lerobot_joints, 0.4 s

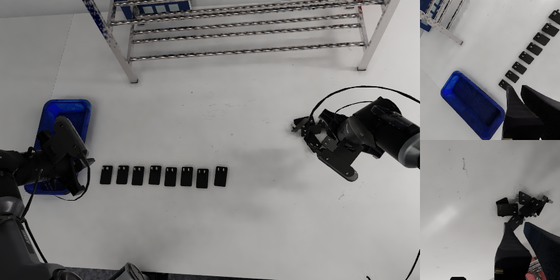R joints 25 97 -63 -10 46 -110, 334 -165 81, 27 1 -96, 59 78 18, 29. L joints 42 75 -56 -29 66 108, 259 393 174, 43 -19 -88, -78 -57 -26, 19. Camera 22 20 823, 39 14 -91, 4 -99 -14
{"right_j1.pos": 24.6, "right_j2.pos": 97.0, "right_j3.pos": -63.2, "right_j4.pos": -9.5, "right_j5.pos": 46.3, "right_j6.pos": -110.5, "right_grip.pos": 29, "left_j1.pos": 41.6, "left_j2.pos": 74.6, "left_j3.pos": -55.9, "left_j4.pos": -29.0, "left_j5.pos": 65.6, "left_j6.pos": 107.6, "left_grip.pos": 19}

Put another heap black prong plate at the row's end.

{"right_j1.pos": 24.5, "right_j2.pos": 96.8, "right_j3.pos": -63.2, "right_j4.pos": -9.2, "right_j5.pos": 46.3, "right_j6.pos": -110.8, "right_grip.pos": 33, "left_j1.pos": 41.6, "left_j2.pos": 74.6, "left_j3.pos": -55.9, "left_j4.pos": -29.0, "left_j5.pos": 65.6, "left_j6.pos": 107.6, "left_grip.pos": 20}
